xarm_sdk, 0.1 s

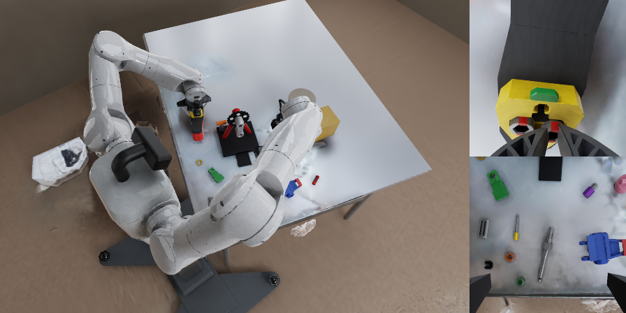R 391 -122 334, -5 21 -98, 94 -32 -12, 89. L 375 394 87, 7 31 -95, -93 36 5, 17. Camera -6 -449 1199, 30 41 -86, 81 -59 0
right.set_servo_cartesian([391.3, -122.3, 334.2, -173.0, -10.5, 70.1])
right.set_gripper_position(843)
left.set_servo_cartesian([375.0, 394.4, 87.3, 177.2, 18.6, -111.9])
left.set_gripper_position(157)

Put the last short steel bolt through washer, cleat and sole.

right.set_servo_cartesian([391.4, -122.2, 334.1, -173.1, -10.5, 70.1])
left.set_servo_cartesian([375.0, 394.3, 84.4, 177.4, 18.7, -111.7])
left.set_gripper_position(0)
